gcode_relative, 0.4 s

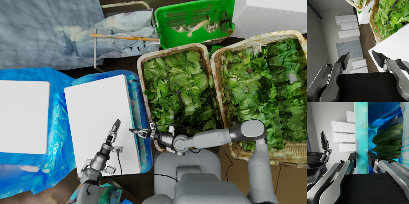R 309 383 568, 19 96 -22, 4 -23 -97, 31. L 368 425 713, 91 -36 -20, -16 14 -98, 65. Camera 440 194 1684, 2 6 -100, 0 -100 -6

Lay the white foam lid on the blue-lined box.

T1 G91 G1 X0.0 Y-1.4 Z-20.5 A-2.5 B-1.0 C0.4 S58.1
T2 G91 G1 X0.0 Y0.0 Z0.0 A0.0 B0.0 C0.0 S65.9
